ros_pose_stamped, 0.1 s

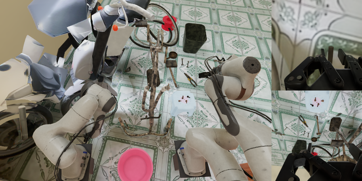R 351 -453 697, 50 -1 -87, 0 100 -2, 88. L 212 404 12, 1 -3 -100, -100 2 -1, 37. Camera -183 11 1424, 53 -3 -85, -4 -100 1
right_pose: {position: {x: 0.3512, y: -0.4530, z: 0.6973}, orientation: {x: -0.004, y: 0.966, z: -0.007, w: 0.257}}
right_gripper: {position: 0.0876}
left_pose: {position: {x: 0.2117, y: 0.4036, z: 0.0121}, orientation: {x: 0.698, y: -0.716, z: 0.015, w: 0.009}}
left_gripper: {position: 0.0371}

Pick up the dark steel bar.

left_pose: {position: {x: 0.2109, y: 0.4028, z: 0.0151}, orientation: {x: 0.695, y: -0.719, z: 0.013, w: 0.014}}
left_gripper: {position: 0.0005}
